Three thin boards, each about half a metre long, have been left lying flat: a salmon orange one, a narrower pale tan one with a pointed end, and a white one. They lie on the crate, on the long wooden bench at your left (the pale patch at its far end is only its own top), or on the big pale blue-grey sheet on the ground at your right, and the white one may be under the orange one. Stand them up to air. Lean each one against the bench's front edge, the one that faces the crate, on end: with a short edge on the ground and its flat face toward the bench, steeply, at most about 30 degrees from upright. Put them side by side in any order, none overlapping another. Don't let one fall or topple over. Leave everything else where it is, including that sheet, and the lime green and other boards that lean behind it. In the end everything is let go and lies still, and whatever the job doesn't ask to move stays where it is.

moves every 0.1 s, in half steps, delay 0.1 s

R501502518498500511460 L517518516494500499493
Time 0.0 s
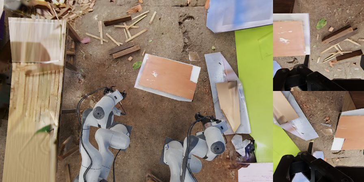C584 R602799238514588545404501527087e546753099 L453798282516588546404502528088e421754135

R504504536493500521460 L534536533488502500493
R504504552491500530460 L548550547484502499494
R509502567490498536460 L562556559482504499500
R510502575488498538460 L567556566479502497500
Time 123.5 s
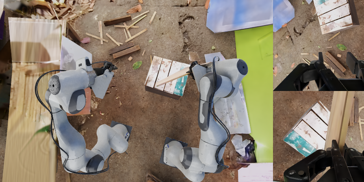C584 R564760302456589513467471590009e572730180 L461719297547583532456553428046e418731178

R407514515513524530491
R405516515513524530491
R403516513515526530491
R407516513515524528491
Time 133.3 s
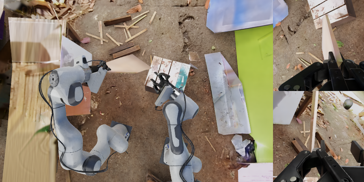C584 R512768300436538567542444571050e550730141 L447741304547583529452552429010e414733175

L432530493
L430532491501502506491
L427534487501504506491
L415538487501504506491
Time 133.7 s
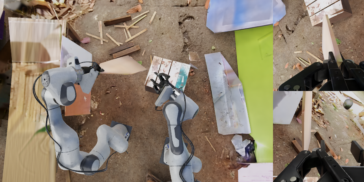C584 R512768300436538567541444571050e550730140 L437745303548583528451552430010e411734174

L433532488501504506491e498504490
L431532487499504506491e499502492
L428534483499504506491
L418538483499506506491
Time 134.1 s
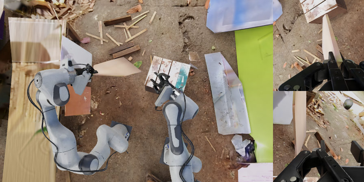C584 R512768300436538567541444571050e550730140 L426749302548584526448551431010e410735173

L433530488499504506491
L431530485499504506491
L428530481499506506491
L417532477497508507491
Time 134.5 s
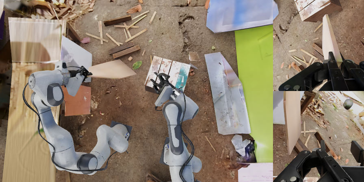C584 R512768300436538567541444571050e550730140 L415755300548584525446551433010e409736173

L434522480499506506491
L432522478499506506491
L429524477499508506491
R500496502 L421530472497508509491
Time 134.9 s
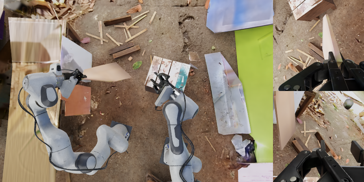C584 R512769300436538567541444572050e550730141 L404761296549585522443550435010e407737173

R500496502 L438522479497506507491
R500496502 L438522478497508507491
L437524474497510507491
L426530469497512509491
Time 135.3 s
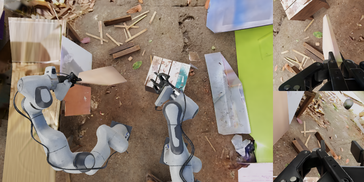C584 R512768300436538567541444572050e550730141 L394766292548585519439548437010e405737173

L441520475497508509491
L441520471497510509491
L440522465497510509491
L433528458497512509491
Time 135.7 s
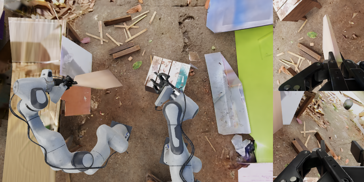C584 R512768300436538567541444571050e550730141 L384771288547587516435546439010e404738173

L446520466497510507491
L447522462499512506491
L446524456499514506491
L439530449497514507491
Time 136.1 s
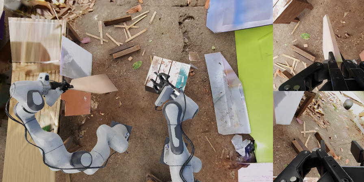C584 R512768300436538567541444572050e550730141 L377776282546588513431544442010e402739172

L451520459499510506491e485510492
L452520455499512506491
L451524449497514509491
L446530438495516509491
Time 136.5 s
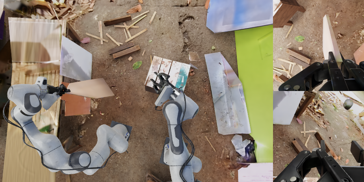C584 R512768300436538567542444572050e550730141 L369781276545589509427542446010e401740171

L455522448497512507491
L458522442499512508491
L457526436499514508491
L456534424498516511491
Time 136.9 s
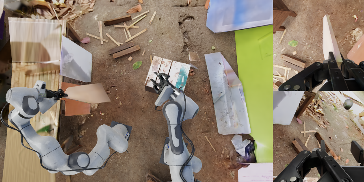C584 R512768300436538567542444572050e550730141 L363786268542590505422539451010e399742169

L466528441499512508491
L472530436499512508491
L473534431499514508491
L469538420498518511491
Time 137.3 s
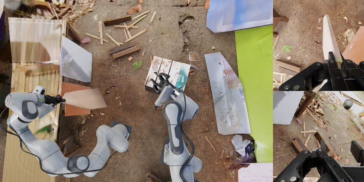C584 R512768300436538567542444571050e550730141 L357791260540592501417536457010e399744165

L477526435497514509491
L481526432500514510491
L482526426500516510491
L480532414498518512491
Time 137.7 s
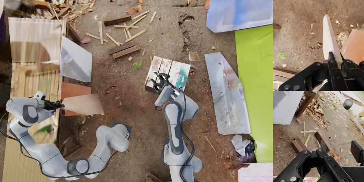C584 R512768300436538567542444571050e550730141 L353797250537593497413533463010e400746160

L487524431500514510491
L491524429500514512491
L492526424500516512491
L488530413500518514491
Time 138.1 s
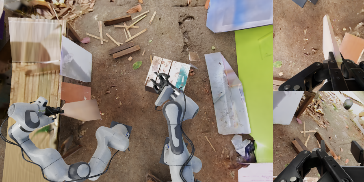C584 R512768300436538567542444571050e550730141 L350802240533594494410530470010e401749153

L493522428500514512491
L494524426502514512491
L496526422502516514491
L496530410500518514491
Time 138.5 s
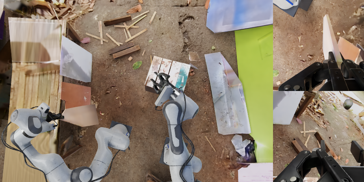C584 R512768300436538567542444571050e550730141 L348807229529595491406527477010e404752146

L499522427500514512491
L500522425502514514491
L502522421502516514491
L502526411501518516491
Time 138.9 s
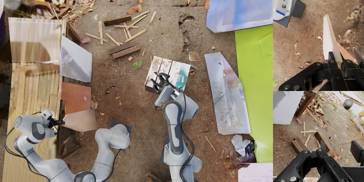C584 R512768300436538567542444571050e550730141 L347811218525596489404524485010e409757139

L503520427500514514491
L504520424502514514491
L506522420503516516491
L504526408501518516491e567558439
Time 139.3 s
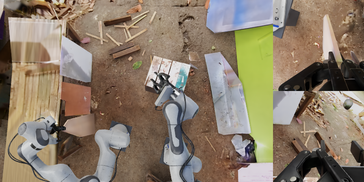C584 R512768300436538567542444571050e550730141 L348816208521597488402520493010e414762131

L505518428500512514491e557548450
L489524433500512514491
L472528440500510514491
L463532443500510514491
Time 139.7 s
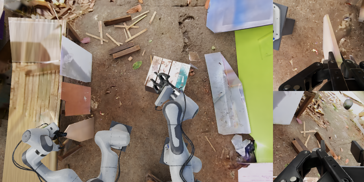C584 R512768300436538567542444571050e550730141 L347820196516598487401516501010e421768125

L469526458500508512491
L466522475502504510491
L461518486502502510491
L456516491502500510491
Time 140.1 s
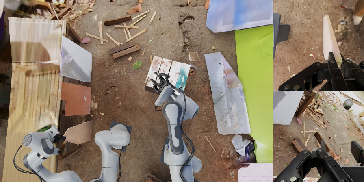C584 R512768300436538567542444571050e550730141 L344824191514598487401515504010e422771123

L455512495499500508491
L457508497499500508491
L457504497499500508491
L459500496499500508491
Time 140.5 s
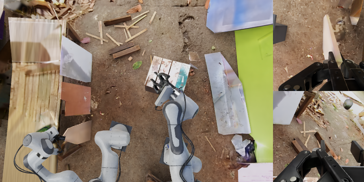C584 R512768300436538567542444571050e550730141 L341828191514598488401514504010e421772122

L459500494499500508491
L459500494499498508491
L463498494499498508491
L467494495499498508491
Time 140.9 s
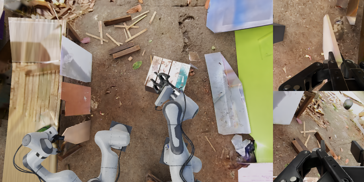C584 R512768300436538567542444571050e550730141 L338829191513598488401514504010e419773123

L471492495499500508491
L473490494499500508491
L475490494497500509491
L475490496497498509491
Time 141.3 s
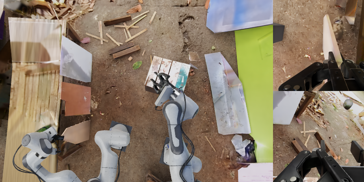C584 R512768300436538567542444571050e550730141 L337829191513598488401514505010e418773123

L481492497499498506491
L488494498
L494496499
hold
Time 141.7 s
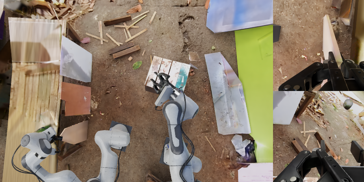C584 R512768300436538567542444571050e550730141 L335829190511599488401511504010e418773123

hold
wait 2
L484508501499500492491
L464518502500500486491
L458524503499500484491
